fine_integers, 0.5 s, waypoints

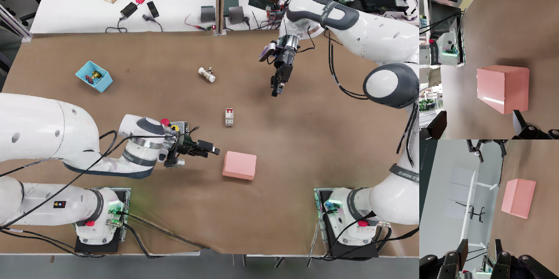R 434 -225 214, -94 23 -24, 29 16 -94, 37. L 192 40 159, -16 -84 -53, 9 52 -85, 84. Camera -12 36 938, 32 2 -95, 0 -100 -2
43402,-22516,21448,-13441,-13255,7673,3692,19237,4036,15875,-2330,-26505,14771,8448

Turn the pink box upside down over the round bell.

done
